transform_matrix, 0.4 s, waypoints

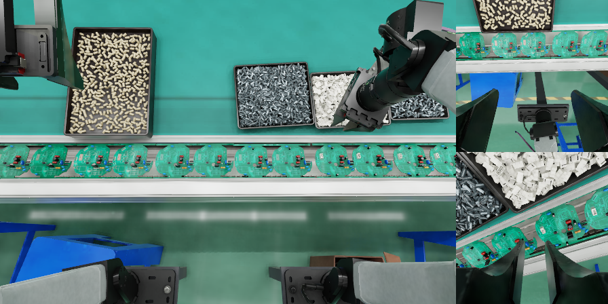R 329 -246 102, 35 -5 -93, -45 -88 -12, 24. L 272 250 308, 46 -2 -89, -1 -100 1, 87. Camera 55 6 558, 41 0 -91, 0 -100 0
right matrix: 0.820 -0.450 0.354 0.329 -0.465 -0.884 -0.048 -0.246 0.335 -0.125 -0.934 0.102; gripper: 0.024
left matrix: 0.888 -0.014 0.460 0.272 -0.007 -1.000 -0.016 0.250 0.460 0.011 -0.888 0.308; gripper: 0.087

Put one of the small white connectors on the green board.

right matrix: 0.490 -0.845 0.213 0.345 -0.816 -0.531 -0.229 -0.294 0.306 -0.061 -0.950 0.122; gripper: 0.025
left matrix: 0.888 -0.014 0.460 0.271 -0.007 -1.000 -0.016 0.250 0.460 0.011 -0.888 0.308
